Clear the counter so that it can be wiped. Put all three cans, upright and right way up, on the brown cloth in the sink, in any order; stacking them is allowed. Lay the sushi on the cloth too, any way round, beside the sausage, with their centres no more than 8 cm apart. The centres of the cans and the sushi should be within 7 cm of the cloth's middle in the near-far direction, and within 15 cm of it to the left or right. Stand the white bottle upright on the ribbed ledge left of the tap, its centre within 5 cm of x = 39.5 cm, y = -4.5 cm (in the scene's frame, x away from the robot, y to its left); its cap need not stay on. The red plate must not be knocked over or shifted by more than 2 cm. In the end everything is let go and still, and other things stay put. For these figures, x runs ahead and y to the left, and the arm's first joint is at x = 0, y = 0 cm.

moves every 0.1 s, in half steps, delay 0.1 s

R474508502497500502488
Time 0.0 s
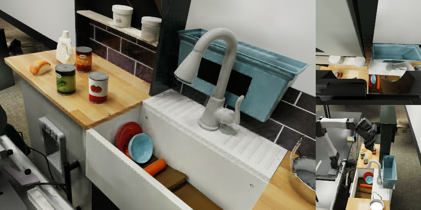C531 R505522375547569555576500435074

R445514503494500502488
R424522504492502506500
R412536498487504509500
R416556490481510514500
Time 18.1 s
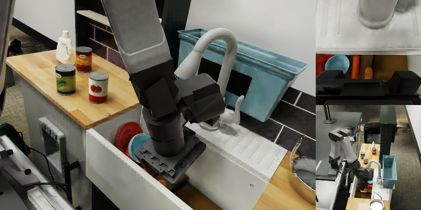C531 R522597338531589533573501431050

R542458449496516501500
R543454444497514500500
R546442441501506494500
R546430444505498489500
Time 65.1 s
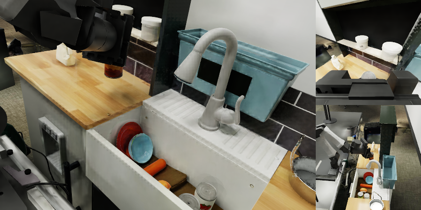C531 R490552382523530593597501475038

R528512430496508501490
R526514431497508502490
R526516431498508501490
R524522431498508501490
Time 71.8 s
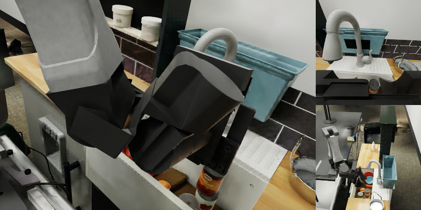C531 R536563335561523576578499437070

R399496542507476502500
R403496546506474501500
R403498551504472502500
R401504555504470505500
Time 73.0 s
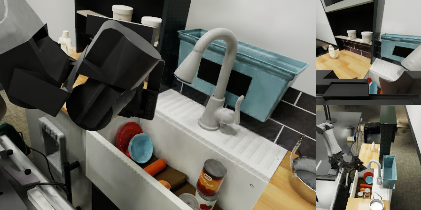C531 R499559359520518596598501480070

R420514561494466505500
R429512559492472503500
R438510558491476501500
R448506558491480501500
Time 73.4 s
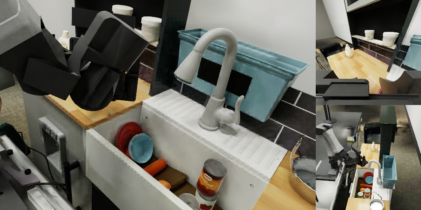C531 R483560371493520598600502507070

R456502562492482499500
R464496566492484499500
R466492569494484495500
R468490571494486495500
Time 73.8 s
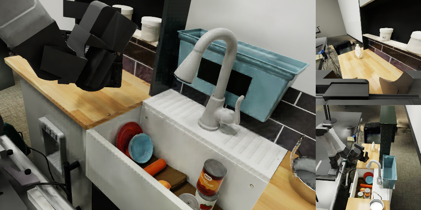C531 R474560379478524595598504522070

R465492570494486495500
R465494570494486495500
R467494566495488496500
R471498558493492498500
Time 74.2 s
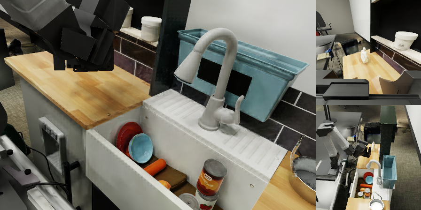C531 R466558390464526590593502536070

R475498548493494498500
R488502531493500498500
R489506523493502500500
R489512518491502501500
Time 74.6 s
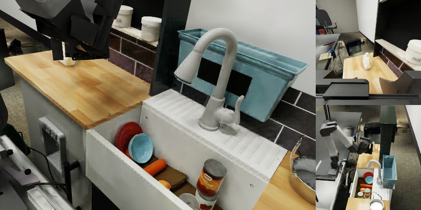C531 R461556397458527587590500543070

R485512521491500501500
R485510521491500501500
R490508520493500500500
R490508517491502501500
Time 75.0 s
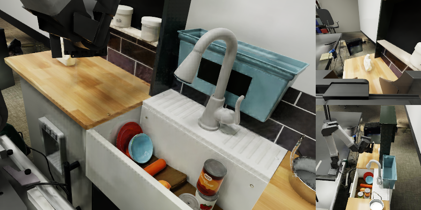C531 R459556400456528585589500546070

R489510515490502500500
R488510514490502500500
R493512510493502500500
R498514507493504500500
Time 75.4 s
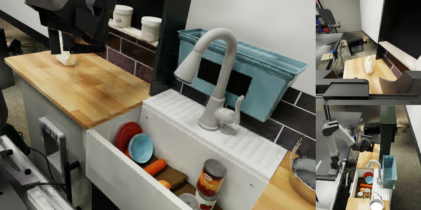C531 R457556402453529584587500548070

R500516503493506500500
R501512504493506500500
R501512504494506499500
R500512503494506499500
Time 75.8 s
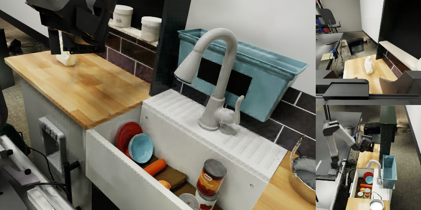C531 R457556402453529584587501548070

R500510503494504499500
R501506502
R500504500
hold
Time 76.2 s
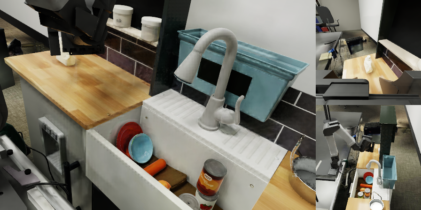C531 R457558402455532584588501547070

hold
hold
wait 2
R487506519501500502500
R474514539501502502500
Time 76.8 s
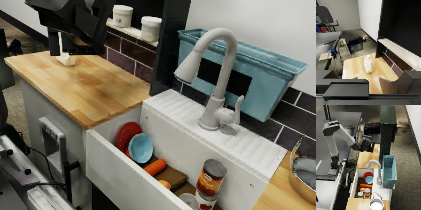C531 R457558403455532584589502546070

R469518552
R477510557506506498500
R495494548512508496500
R503486548514508495500
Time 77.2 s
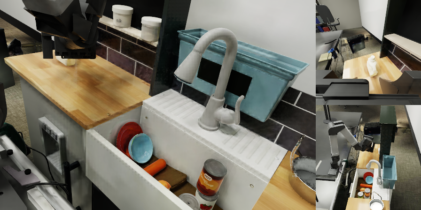C531 R450564408453535581588507548070

R502488543514508495500
R496492542512506496500
R498492531510504497500
R500492527509502499500
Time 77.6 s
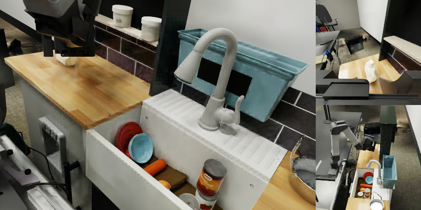C531 R449564413456534583589505546070

R502490526510502497500
R499490526509502496500
R495494524508502497500
R496494525508502497500
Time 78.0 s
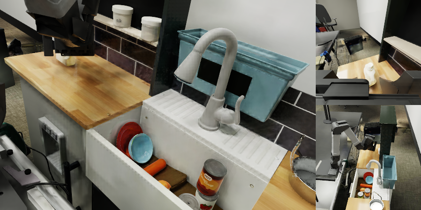C531 R448565415456534583589504545070

R499494523509502499500
R503492518509502499500
R504490512509502499500
R504488512509500499500
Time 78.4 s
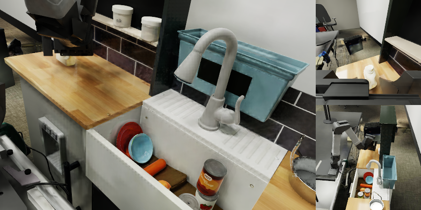C531 R447566417456534583589504545070

R503488510508500497500
R503490510508500497500
R503492508506500498500
R502494506
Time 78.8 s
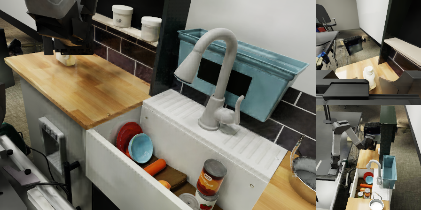C531 R448565418457533584589503545070

hold
hold
hold
hold
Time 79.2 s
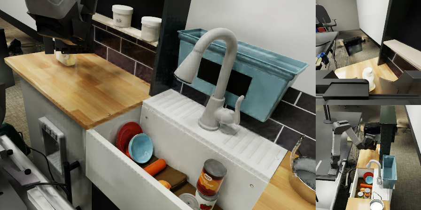C531 R448564419457532585589502545070

hold
R499502498500500500460
R499502498500500500460
R499502498500500500460
R499502498500500500466
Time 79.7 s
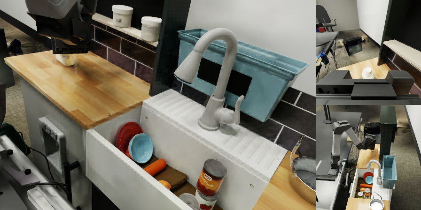C531 R448564419457531585589502545033

R499502498500500500470
R499502498500500500470
R499502498500500500470
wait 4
R500502497
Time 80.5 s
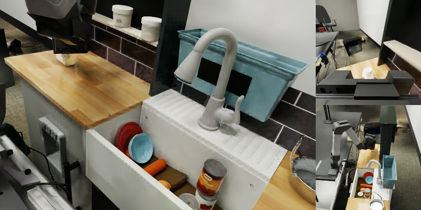C531 R448564419457531585589502545031

R500502497
R499504496
R500504497
R500502497
R499502496
R499502496
R499504496
R500502497
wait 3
R502484493498502501490
R507466490498506501490
R519452476498514501490
R528438464500524500490
R541440450498534501490
R553452441497542502490
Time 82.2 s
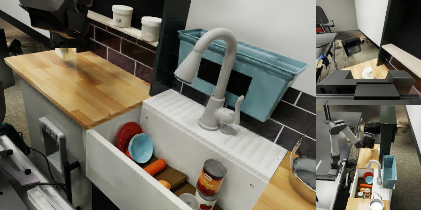C531 R449557415462530587591500540031

R566468434494550505490
R571478431492554503490
R571484428491556504490
R573486427494558505490
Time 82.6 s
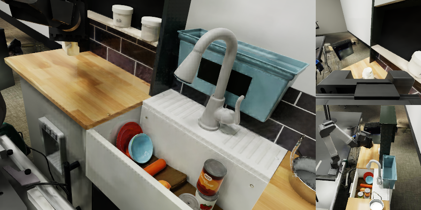C531 R456550406481529594598499520031

R576492427494560505490
R577498426492560506490
R576502427492560506490
R576504424492562506490
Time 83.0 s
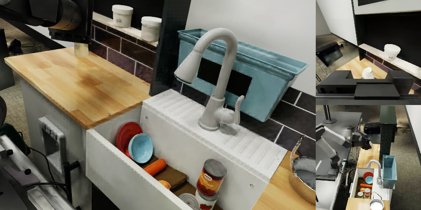C531 R466547396507528596600499493031

R574508426492562506490
R574510426490562507490
R576512427490562507490
R574514426492562506490
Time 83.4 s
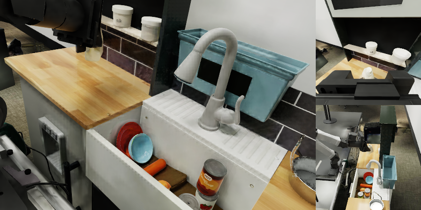C531 R477545387533528590594500466031

R574516428493562508490
R574516428495560506490
R578514433495560506490
R579510435495560504490
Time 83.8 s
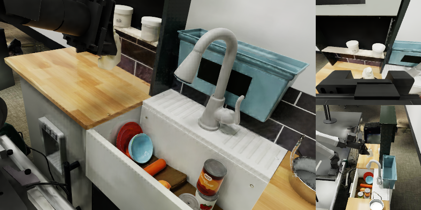C531 R487545379557530577581500441031

R585510443497558502490
R591508451498556504490
R596504469501546502490
R598486492508536497490
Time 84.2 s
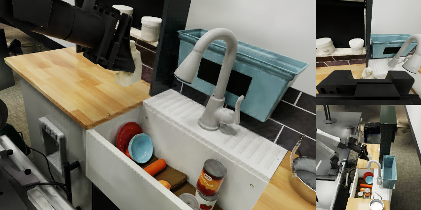C531 R499551369574536556561497421030

R592474517514522492490
R586466536517512490490
R572466544521504487490
R561472547521498487490
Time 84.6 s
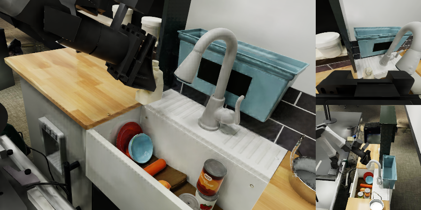C531 R512558367581540543548495413030

R549478546519494489490
R545482544516492488490
R534474540515492489490
R529476536515492489490
